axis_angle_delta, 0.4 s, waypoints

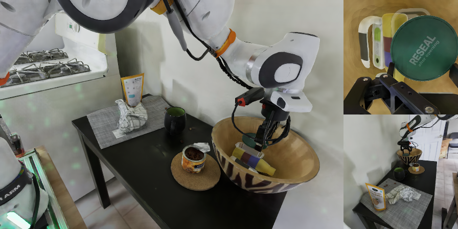R 656 -351 120, -2 -4 -100, 100 0 -2, 79. Camera 108 -441 503, 61 60 -53, 72 -69 4

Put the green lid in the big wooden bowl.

position: 0.8 -1.1 -1.7; rotation: 0.84 -0.25 0.49 2.6; gripper: 6.2
